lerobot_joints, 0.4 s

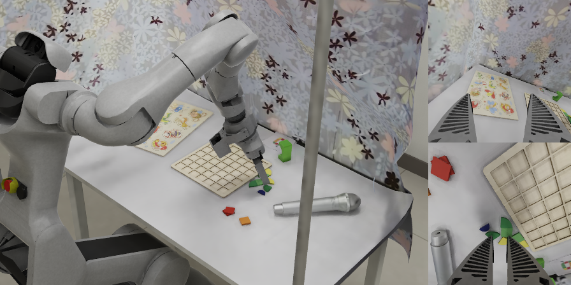R joints 49 -12 -151 -103 17 -18 38, 564 -169 32, 31 -19 -93, 53 85 0, 28. L joints 140 -18 -9 -167 -16 31 -10, 360 267 171, 93 2 -36, 14 -94 31, 119. Camera -683 -1147 1235, 60 57 -57, 69 -73 0
{"right_j1.pos": 48.5, "right_j2.pos": -12.3, "right_j3.pos": -151.3, "right_j4.pos": -102.8, "right_j5.pos": 17.1, "right_j6.pos": -17.8, "right_j7.pos": 38.1, "right_grip.pos": 23, "left_j1.pos": 140.2, "left_j2.pos": -18.5, "left_j3.pos": -9.0, "left_j4.pos": -166.9, "left_j5.pos": -16.4, "left_j6.pos": 30.7, "left_j7.pos": -10.2, "left_grip.pos": 99}

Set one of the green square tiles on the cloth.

{"right_j1.pos": 47.9, "right_j2.pos": -11.1, "right_j3.pos": -150.0, "right_j4.pos": -102.0, "right_j5.pos": 18.1, "right_j6.pos": -18.6, "right_j7.pos": 39.1, "right_grip.pos": 24, "left_j1.pos": 140.2, "left_j2.pos": -18.5, "left_j3.pos": -9.0, "left_j4.pos": -166.9, "left_j5.pos": -16.4, "left_j6.pos": 30.7, "left_j7.pos": -10.2, "left_grip.pos": 99}
